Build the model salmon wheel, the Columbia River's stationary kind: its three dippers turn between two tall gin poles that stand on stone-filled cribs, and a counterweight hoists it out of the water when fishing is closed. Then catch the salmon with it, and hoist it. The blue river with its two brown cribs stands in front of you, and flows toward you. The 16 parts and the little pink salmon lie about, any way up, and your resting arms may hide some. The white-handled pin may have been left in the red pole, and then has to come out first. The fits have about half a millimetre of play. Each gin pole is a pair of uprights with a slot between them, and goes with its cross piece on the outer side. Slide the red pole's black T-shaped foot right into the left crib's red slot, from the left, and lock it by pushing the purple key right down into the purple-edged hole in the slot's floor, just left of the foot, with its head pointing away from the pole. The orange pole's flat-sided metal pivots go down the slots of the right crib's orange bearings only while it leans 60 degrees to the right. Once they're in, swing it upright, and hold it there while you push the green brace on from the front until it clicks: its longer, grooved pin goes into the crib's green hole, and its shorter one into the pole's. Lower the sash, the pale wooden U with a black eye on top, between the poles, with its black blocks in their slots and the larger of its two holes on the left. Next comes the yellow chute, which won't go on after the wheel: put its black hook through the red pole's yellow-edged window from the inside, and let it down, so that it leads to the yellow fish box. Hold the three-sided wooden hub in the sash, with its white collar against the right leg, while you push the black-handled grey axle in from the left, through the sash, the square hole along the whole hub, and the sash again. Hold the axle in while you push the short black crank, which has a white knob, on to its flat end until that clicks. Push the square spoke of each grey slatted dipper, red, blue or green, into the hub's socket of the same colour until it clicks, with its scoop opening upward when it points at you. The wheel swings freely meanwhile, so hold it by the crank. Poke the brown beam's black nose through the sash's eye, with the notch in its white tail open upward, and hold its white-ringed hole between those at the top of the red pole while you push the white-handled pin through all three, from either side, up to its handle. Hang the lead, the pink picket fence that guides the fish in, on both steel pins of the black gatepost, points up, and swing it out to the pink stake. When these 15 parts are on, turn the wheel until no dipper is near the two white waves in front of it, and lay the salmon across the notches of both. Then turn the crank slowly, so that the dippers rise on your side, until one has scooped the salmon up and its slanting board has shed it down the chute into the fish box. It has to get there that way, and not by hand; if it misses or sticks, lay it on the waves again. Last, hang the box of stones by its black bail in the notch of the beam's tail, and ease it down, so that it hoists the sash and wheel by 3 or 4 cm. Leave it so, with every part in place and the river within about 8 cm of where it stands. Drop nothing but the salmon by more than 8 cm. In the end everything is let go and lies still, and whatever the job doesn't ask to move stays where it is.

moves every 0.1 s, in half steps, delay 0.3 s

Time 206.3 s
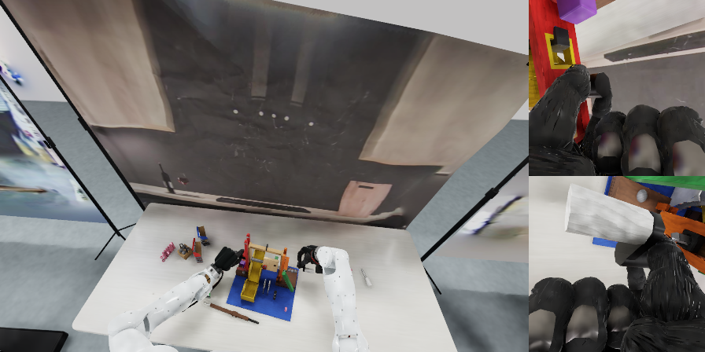C545 R543782383426562474476440423017e576753290 L474787396578559521519445582017e390738302

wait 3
L500500500489500503490
L500500500478500506490
L500498500472500509490
L499498499472500509490
L499498499473500508490
L499500499473500508490
L500498500473500508490
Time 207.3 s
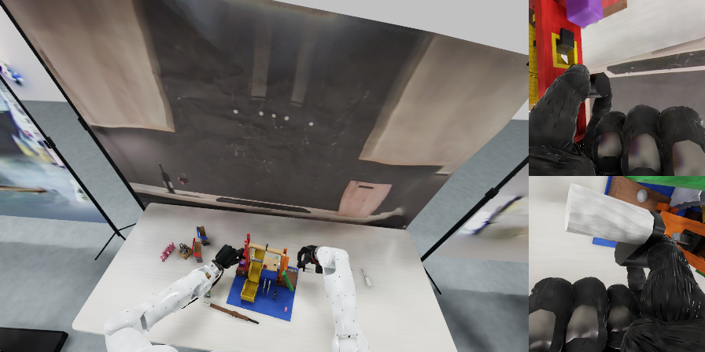C545 R543782383426562474476440423017e576753290 L474787396576564512520460589017e389735303

L500498500473500508490
L499498499473500508490
L499498499473500508490
L499498501486500506490
